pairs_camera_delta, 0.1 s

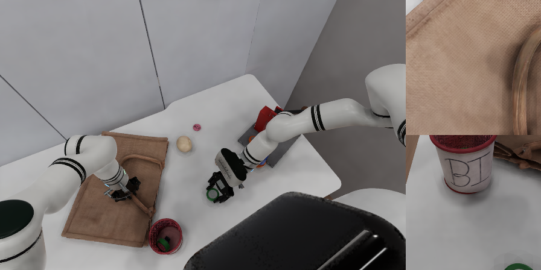R 37 188 748, -48 65 59, -46 -76 46, 41. L -233 192 749, 0 50 86, 74 -58 34, 12. Camera 776, 0 -51 -86

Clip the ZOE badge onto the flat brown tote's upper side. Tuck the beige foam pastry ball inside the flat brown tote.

R: position x=-7 y=-18 z=-20 rotation rx=+1.4 ry=-0.1 rz=+0.2 grip=-11 | L: rotation rx=-0.1 ry=+0.0 rz=+0.0 grip=-10
